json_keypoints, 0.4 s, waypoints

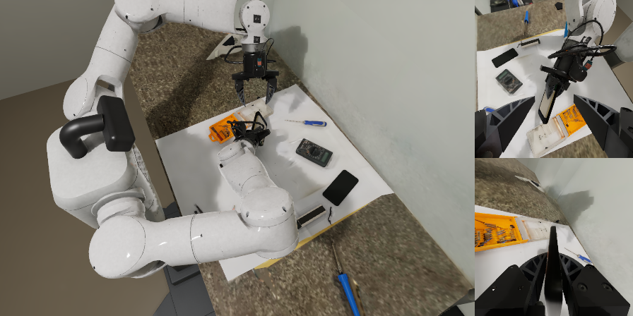R 468 110 95, 63 62 -47, 75 -32 58, 14. L 462 135 236, -14 -46 -88, -96 29 0, 79. Camera 147 -402 919, 21 46 -86, 91 -42 0
{"right": {"points": [392.2, 36.3, 151.9, 455.1, 115.6, 85.4, 480.4, 104.7, 104.8]}, "left": {"points": [479.2, 190.8, 340.7, 414.5, 149.6, 235.9, 509.7, 121.2, 235.4]}}

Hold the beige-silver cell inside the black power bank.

{"right": {"points": [378.7, 39.2, 150.7, 453.8, 103.1, 81.5, 466.9, 100.9, 96.5]}, "left": {"points": [479.3, 190.9, 340.8, 414.3, 149.7, 236.0, 510.1, 121.1, 235.5]}}
